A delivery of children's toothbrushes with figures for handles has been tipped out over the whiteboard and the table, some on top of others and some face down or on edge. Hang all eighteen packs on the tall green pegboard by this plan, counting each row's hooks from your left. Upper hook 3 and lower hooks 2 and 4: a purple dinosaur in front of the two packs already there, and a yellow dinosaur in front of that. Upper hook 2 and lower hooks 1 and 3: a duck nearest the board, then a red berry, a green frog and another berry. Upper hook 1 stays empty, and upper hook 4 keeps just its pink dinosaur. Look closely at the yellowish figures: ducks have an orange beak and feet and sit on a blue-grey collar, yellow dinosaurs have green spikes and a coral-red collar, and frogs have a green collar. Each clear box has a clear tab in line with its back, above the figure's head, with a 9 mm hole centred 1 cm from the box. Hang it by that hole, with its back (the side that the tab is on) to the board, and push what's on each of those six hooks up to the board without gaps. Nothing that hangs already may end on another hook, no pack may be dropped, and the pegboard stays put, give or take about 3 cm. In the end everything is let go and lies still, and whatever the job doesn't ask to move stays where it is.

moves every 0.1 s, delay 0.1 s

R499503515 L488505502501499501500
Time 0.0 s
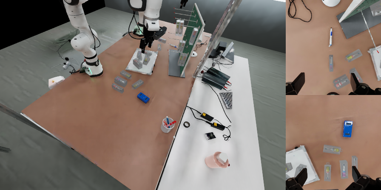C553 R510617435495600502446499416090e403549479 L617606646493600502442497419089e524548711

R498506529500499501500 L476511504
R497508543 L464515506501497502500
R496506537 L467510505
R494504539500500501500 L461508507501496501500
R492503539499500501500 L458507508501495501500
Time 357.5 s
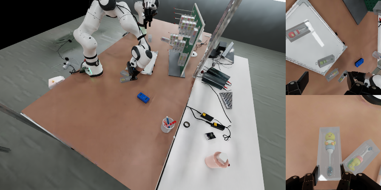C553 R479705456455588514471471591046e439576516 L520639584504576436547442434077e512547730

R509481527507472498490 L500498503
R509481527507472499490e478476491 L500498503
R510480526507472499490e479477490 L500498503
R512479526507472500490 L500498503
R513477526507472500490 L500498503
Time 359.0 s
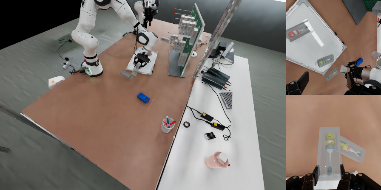C553 R494695485457589484410459513046e426567520 L520638584504576435547441434077e513547731

R505472526507473503490e485483484
R504471526507473503490e484482482
R504471526507473503490
R504470526507473502490
R504471525507473501490
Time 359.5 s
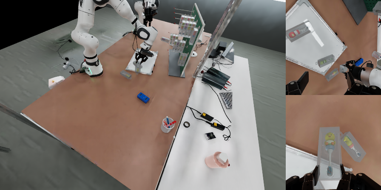C553 R497690496462590478412458479046e422563518 L520639584504576435547442434077e513547731

R504471525506472500490
R504472525506472499490
R505473526506472498490
R504474526507472498490
R503475525507473497490
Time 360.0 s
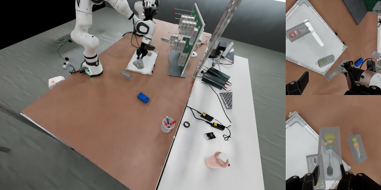C553 R500684507471592473425461447046e417560516 L520639584504576435547442434077e513547731

R501476524506473496490
R499476524506473496490
R498477524506472495490
R497477525506472495490
R497477525505472494490
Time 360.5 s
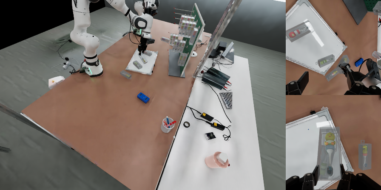C553 R504678518486595472446469422046e411556512 L520639584504576435547442434077e513547731

R496476525505473494490
R497476525504473493490
R497476525504473492490
R497477525503473491490
R496477526502473491490
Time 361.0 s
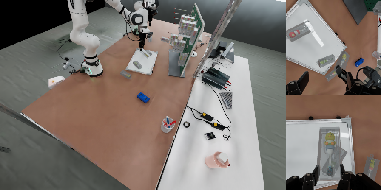C553 R506672529504596474473476407046e406552505 L520639584504576435547442434077e513547731

R496477526501473491490
R496477526501473490490
R497476526500473490490
R497476525499474489490
R497476525497474489490
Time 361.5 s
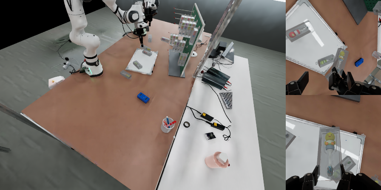C553 R507666541525594478502476403046e402550498 L520639584504576435547442434077e513547731

R497476526496475488490
R498476526495475488490
R498476526494476488490
R499475525493477487490
R500475524492478487490
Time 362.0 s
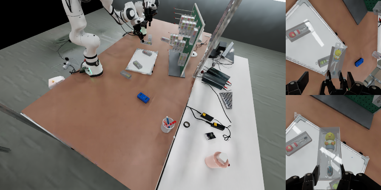C553 R508660553545588482529467410046e400549495 L520639584504576435547442434077e513547731

R499479516494485490490
R500481513494487491490
R501481511493488491490
R502480511493488491490
R502483507495492493490
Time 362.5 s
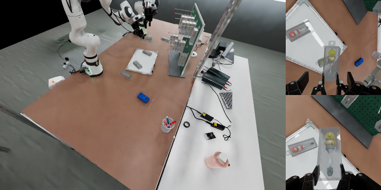C553 R508656561557581485543455422046e399548495 L520639584504576435547442434077e513547731

R503483506496494493490
R504483504496495493490
R505483504495495493490
R506483504495496493490
R506482504495497493490
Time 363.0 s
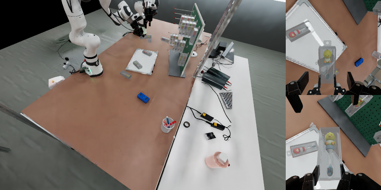C553 R507655565562577486548448429046e398548496 L520638584504576435547442434077e513547731

R508482504495497492490
R508483502495498493490
R509484499496500493490
R509485497497501494490
R510485497498502495490
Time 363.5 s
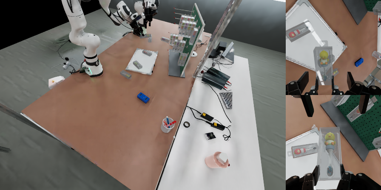C553 R507654568565575487550445434046e398548496 L520638584504576435547442434077e513547731

R510486496498502495490
R509486496498502495490
R508488497499502496490
R504491499500502497490
R501495500
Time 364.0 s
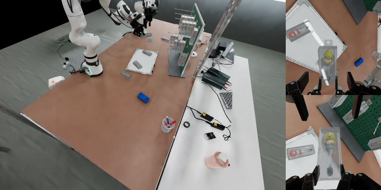C553 R509651567568572485548442434046e398548496 L520638584504576435547442434077e513547731

hold
hold
hold
hold
hold
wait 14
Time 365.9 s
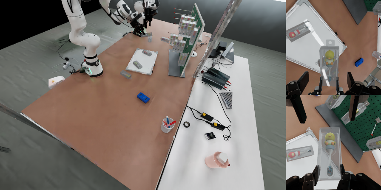C553 R509650567569571485546441434046e398548496 L520638584504576435547442434077e513547731

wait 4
L501511491
L502520485
L503527480
L502529475
L502527474
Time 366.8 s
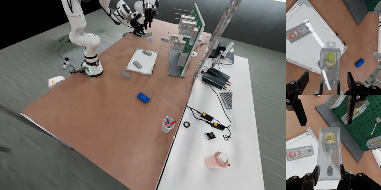C553 R509650567568571485546441433046e398548496 L520642583504577436547442434077e513547727

L501523475
L500518478
L500514481
L500511484
L501508487
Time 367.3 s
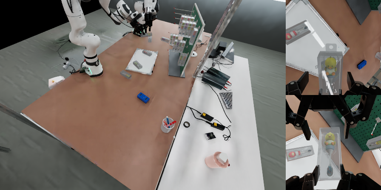C553 R509650567568571485546441433046e398548496 L521649578504577436546442433077e513547717

L501508488
L501509487
L500510487
L500509489
L500507490
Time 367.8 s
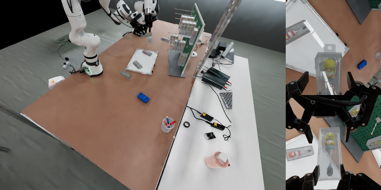C553 R509650567568571485546441433046e398548496 L521651576504577436546442433077e513547714

L500505491
L500504492
L500503493
L500504493
L500504494
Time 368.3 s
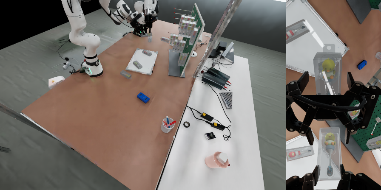C553 R509650567568571485546441433046e398548496 L521651575504577436546442433077e513547712

L500504496
L500502497500500500460
L500500499500500500460
L500498500500500500460
L500498501500500500460
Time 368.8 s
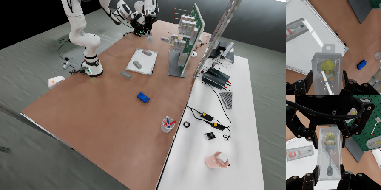C553 R509650567568571485546441433046e398548496 L521653573504576436547442434054e513547709

L500498502500500500460
L500498502500500500460
L500498502500500500460
L500498502500500500460
L500498502
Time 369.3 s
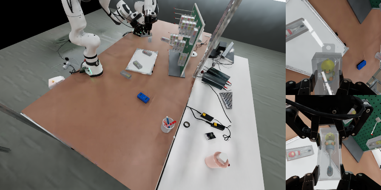C553 R509650567568571485546441433046e398548496 L521653573504576436547442434046e513547709

L500498502
L500499502
L500499502
L500499502
L500499502
L500499502
L500499502
L500499502
L500499502
L500499502
L500499502
L500499502
L500499502
L500499502
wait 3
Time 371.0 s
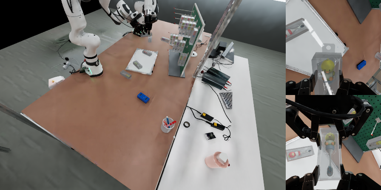C553 R509650567569571485546441433046e398548496 L521652573504576436547442434046e513547710

hold
hold
hold
R501501499500500500531
R501501499500500500531
R501501499500500500531
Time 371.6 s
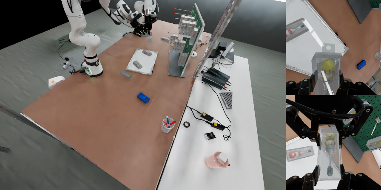C553 R509650567569571485546441433050e398548496 L521652573504576435547442434046e513547710

R501501499500500500522
R501501498500500500509
R501501498 L499502500
R500501499 L500502500
L500502500
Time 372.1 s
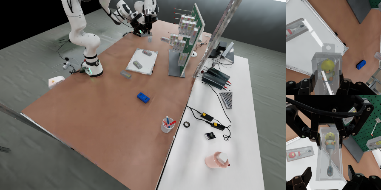C553 R509650567569571485546442433076e398548496 L521652573504576435547441434046e513547710

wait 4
R491492501
R483483503
R473472505 L499494505
R464462505 L499488510
R464464502 L499485512
R464467487501501503500 L508486506501501496490
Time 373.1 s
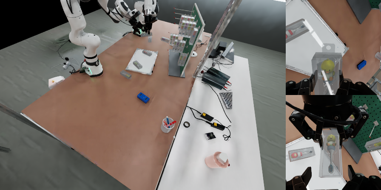C553 R505644570570570486546440434076e396548492 L521651574504577436546442433046e513547711

R466473471502500505500 L517489500503503491490
R466476459502500506500 L525493493504504488490
R466478452503499507500 L531498482506504486490
R466479448503499507500 L534501472507503486490
R468480447504498506500 L534506464508503486490
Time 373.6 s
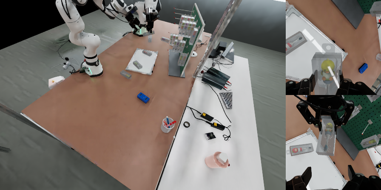C553 R497635563569571487547442434076e392548476 L529649576512579439535440429046e512547713

R473485459503499505500e477515440 L523509465506502491490
R473486459502498504500e475518443 L521513462507503492490
R473486458502499504500 L520516461508504491490
R472485453501499505500 L524517459510505489490
R476489463502499505500 L518513464507504492490
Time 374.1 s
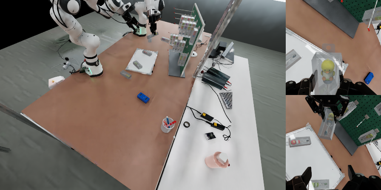C553 R492629549568573491550445433076e385553456 L539650569522582447524443422046e514548705

R473488461502499504500 L516513464507504491490
R471487459501500504500 L516514465508505490490
R469486454500500504500 L518514465509506488490
R473489464500500503500 L512511469507504491490
R471488463500501502500e467531464 L509512469507505491490
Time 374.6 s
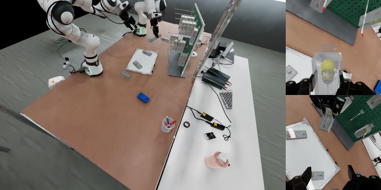C553 R487624536567574492551446433076e378560442 L547653562532583454513449415046e516551696

R468488461498502501500e464533467 L508513469508505489490
R465486457496504499500 L508514468509505487490
R470490466497503500500 L504512471506504490490
R468490465498502500500 L503513471506504490490
R467489463 L503514473506503489490
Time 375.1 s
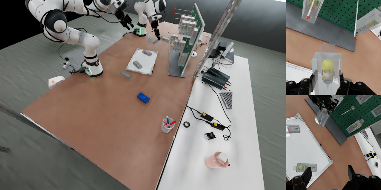C553 R480618525569571487547442433076e367569433 L552655556542582461503456410046e517554688

R464486458499502502500 L505514473507503487490
R470490467 L501512475505502490490
R476495477 L500513473506503487490
R483502487 L502514473508503483490
R486506492500500503500 L503515472510502479490
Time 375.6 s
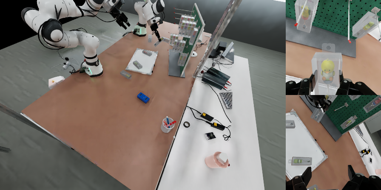C553 R473613515571569485544440433076e360579426 L556657553554577466494463407046e516557681

R488506494500500504500 L500516471510501477490
R489505494500500504500 L498517470511501476490
R491502494 L497518471511500476490
R494500495 L497518473512500476490
R496500496 L498518475512499476490
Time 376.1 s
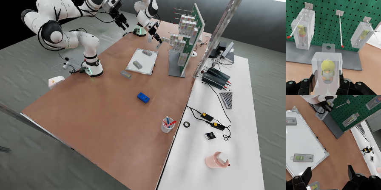C553 R471614514569571485546441433076e359581425 L559658549575561476485480403046e511564671

R498500498 L501517476513498478490e484544455
L503516478514498481490e486545458
Re506500497 L503516480512499486490
Re507499498 L502517482509500492490
R501500502 L501517484507501497490
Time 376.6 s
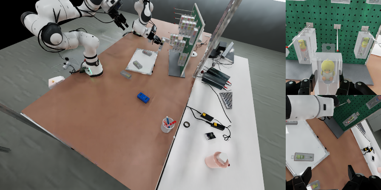C553 R470614513568572485547442433076e359583424 L562659545590542486487496401046e507574660

R501500503 L501516487505502499490
R502500503 L501516488505502500490
R502500503 L502517489504502500490
R502500503 L499518489504503500490
R502499502 L497518489504503501490
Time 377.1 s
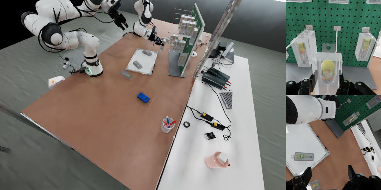C553 R470614513568572485547442434076e359583424 L565660544591540488488498401046e507576658

R503499501 L494518488504503501490
R503498500 L493517488504503501490
R503497499 L492517488504503501490
R503497499 L492517488504503501490
R502497499 L493516490503503501490
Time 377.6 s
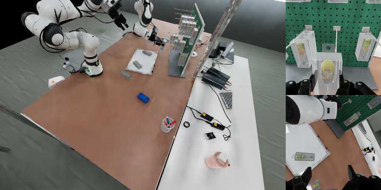C553 R470615514568572486547442434076e360583423 L565661544591540488487499401046e507577657

R501498500 L494512493
L496506496
L497500499
L499497501
L500496503
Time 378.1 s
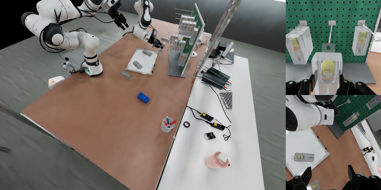C553 R470614513568572486547442433076e360583423 L563665541590540486485501401046e506581655

L501498504
L501499504
L500499504
L499499504
L498499504
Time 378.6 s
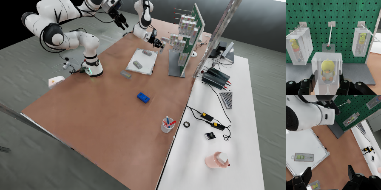C553 R470614514568572486547442433076e360583423 L564665540591540486485501401046e506581655

L498500504
L499499504
L500499504
L500499504
L500500504
L500501503
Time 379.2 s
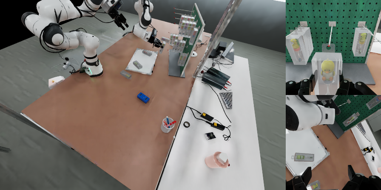C553 R470614514568572486547442433076e360583423 L564664541590541487485501401046e506580655

L500501502
hold
hold
hold
hold
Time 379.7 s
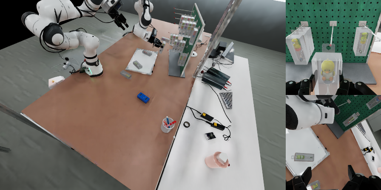C553 R470614514568572485547442433076e360583423 L564664542590541487485501401046e506580655

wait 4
L503499498
L505498497
L505498497
L506499497
L505500497
L505501497
L505502497
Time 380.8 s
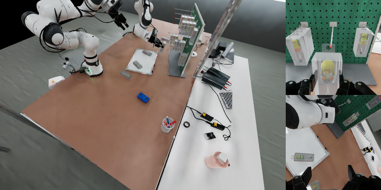C553 R470614514568572485547442433076e360582423 L565664542590541487485501401046e506579655

L505502497
L505503497
L504503497
L504503497
L504503497
L504503496
L504503496
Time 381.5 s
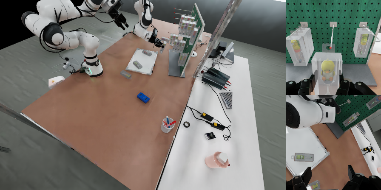C553 R470614514568572485547442433076e360582423 L566664541590541487485501401046e507579655

L503503496
L502503496
L502503496
L502503496
L502503496
L501503496
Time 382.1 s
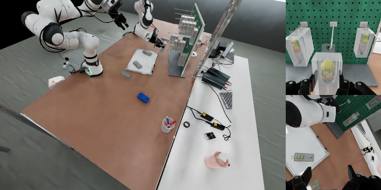C553 R470614514568572485547442433076e360582423 L567664542590541487485501401046e507580655

L501503496
L501501496
L501500496
L501499497
L501498498
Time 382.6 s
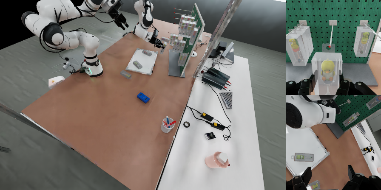C553 R470614514568572485547442433076e360582423 L567666541590542487485501401046e507581654

L501498499
hold
hold
hold
hold
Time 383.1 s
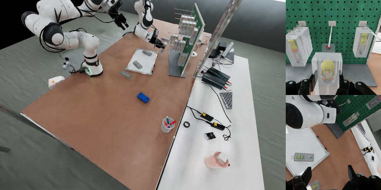C553 R470614514568572485547442433076e360582423 L567665540590541487485501401046e508581654

L501500502
L501501502
L502501502
L502502502
L502502502
L501502501
L501501501
L501501501
hold
L501501500
L501502500
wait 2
L501501500
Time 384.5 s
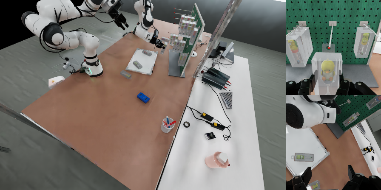C553 R470614514568572485547442433076e360582423 L568666541590541487485501401046e508581654

hold
L501501500
hold
L501502500
L501502500
L502502500
L502502500
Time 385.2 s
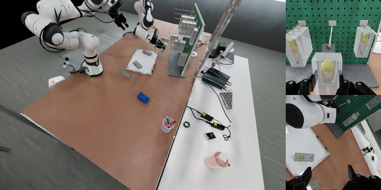C553 R470614514568572485547442433076e360582423 L569666540590541487485501401046e508581654

L502501500
L503502500
L503502500
L504503499
L504503499
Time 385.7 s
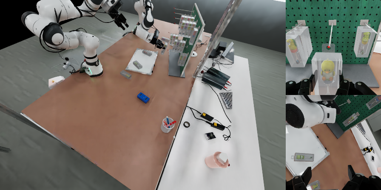C553 R470614514568572485547442433076e360582423 L570667540590541487485501401046e509582654

L505504499
L505503499
L505503498
L506502498
L507501498
